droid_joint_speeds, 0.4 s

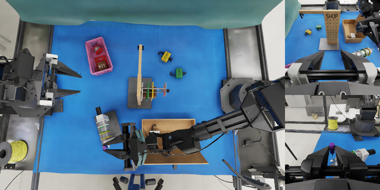R joints 27 23 16 34 -36 -24, -203 99 176, -11 98 -18, 99 11 0, 11. L joints 2 -57 62 -7 16 6, 0 196 250, -1 -90 -44, -100 0 0, 42. Camera -132 -15 771, 19 0 -98, 2 -100 1

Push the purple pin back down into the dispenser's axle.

[0.00, 0.02, 0.01, -0.02, -0.02, 0.03, 1.00, 0.00, 0.00, 0.00, 0.00, 0.00, 0.00, 0.35]
